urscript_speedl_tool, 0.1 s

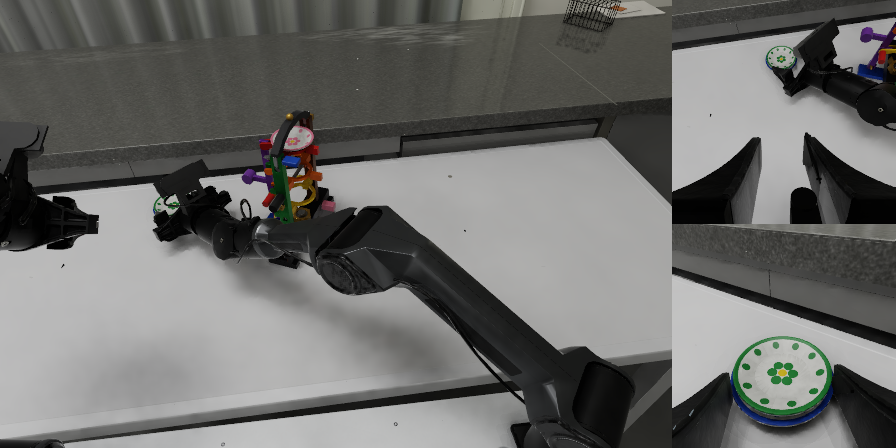R -318 559 634, -65 34 68, 72 0 69, 69. L -331 356 383, -2 71 70, 100 6 -4, 32. Camera 582, -3 70 72, 100 4 0

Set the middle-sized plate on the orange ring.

speedl(in_tool([0.103, -0.019, -0.046, -0.03, 0.04, 0.06]), a=5) # right
rq_move(98) # right
speedl(in_tool([0.000, 0.000, 0.000, 0.00, 0.00, 0.00]), a=5) # left
rq_move(172) # left
